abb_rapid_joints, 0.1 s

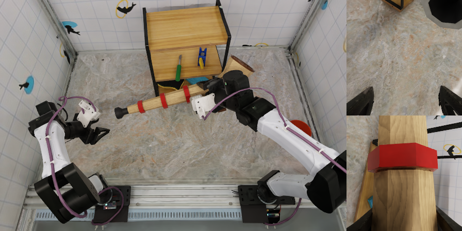R joints 34 71 56 -15 -9 -84, 315 -67 252, 64 59 -50, 48 20 85, 54. L joints 31 66 49 -65 45 73, 226 305 164, 47 -54 -70, -72 -70 6, 69. Camera -179 5 951, 49 3 -87, 0 -100 -4
T_ROB_R: MoveAbsJ [33.8,70.7,56.4,-15.5,-9.0,-84.0], vmax, fine, tool0;
T_ROB_R: g_MoveTo 53.6;
T_ROB_L: MoveAbsJ [31.0,65.8,49.4,-64.8,44.5,72.9], vmax, fine, tool0;
T_ROB_L: g_MoveTo 68.8;

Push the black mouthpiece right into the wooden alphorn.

T_ROB_R: MoveAbsJ [33.7,69.8,64.0,-16.8,-6.8,-87.3], vmax, fine, tool0;
T_ROB_R: g_MoveTo 40.7;
T_ROB_L: MoveAbsJ [32.6,63.9,51.4,-60.8,41.4,64.1], vmax, fine, tool0;
T_ROB_L: g_MoveTo 69.7;
